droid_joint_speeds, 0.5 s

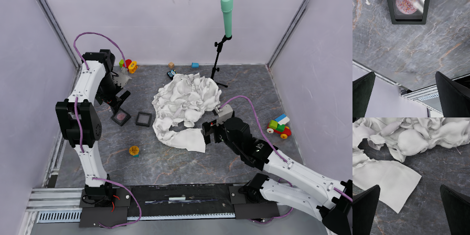R joints 44 50 33 -11 18 9, 243 -130 165, 81 37 -45, 43 -90 1, 86. L joints -2 116 110 -83 0 35, 358 314 149, 1 1 -100, -61 -79 -1, 85. Camera -144 43 902, 51 -3 -86, -3 -100 2

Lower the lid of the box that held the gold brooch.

[0.00, 0.00, 0.00, 0.00, 0.00, 0.00, 0.00, 0.00, 0.00, 0.00, 0.01, 0.00, 0.00, 0.00]
